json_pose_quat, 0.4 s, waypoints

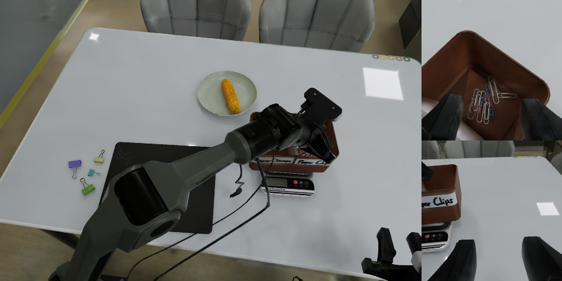R 191 -289 177, 95 0 -32, 1 -100 3, 36. L 404 -137 161, 47 -49 -74, -72 -69 0, 45. Camera 4 35 733, 52 9 -85, 18 -98 0
{"right": {"position": [0.191, -0.289, 0.177], "rotation": [0.008, 0.812, 0.014, 0.583], "gripper": 0.036}, "left": {"position": [0.404, -0.137, 0.161], "rotation": [0.142, 0.856, -0.367, 0.335], "gripper": 0.045}}

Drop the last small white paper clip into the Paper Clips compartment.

{"right": {"rotation": [0.012, 0.812, 0.012, 0.584]}, "left": {"position": [0.411, -0.142, 0.176], "rotation": [0.155, 0.842, -0.361, 0.369], "gripper": 0.046}}
